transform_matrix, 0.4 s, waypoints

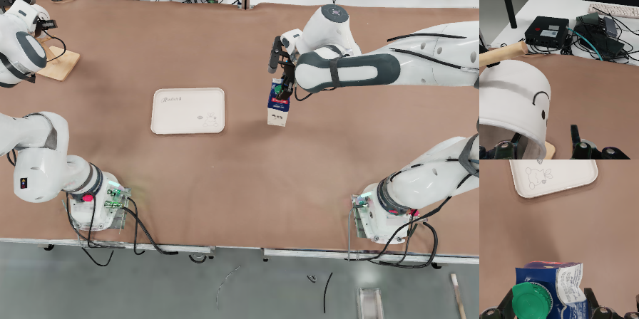R 334 -136 234, 5 24 -97, 99 -15 1, 65. L 576 759 251, 76 14 -64, 19 -98 2, 43. Camera -274 -20 1086, 37 2 -93, 5 -100 0
right matrix: 0.141 0.989 0.048 0.334 0.959 -0.149 0.240 -0.136 0.245 0.012 -0.970 0.234; gripper: 0.065
left matrix: 0.624 0.194 0.757 0.576 0.137 -0.981 0.139 0.759 0.770 0.017 -0.638 0.251; gripper: 0.043

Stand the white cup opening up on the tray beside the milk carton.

right matrix: 0.123 0.992 0.035 0.359 0.958 -0.128 0.255 0.020 0.257 0.002 -0.966 0.229
left matrix: 0.627 0.186 0.756 0.582 0.118 -0.983 0.144 0.761 0.770 -0.001 -0.638 0.250; gripper: 0.000
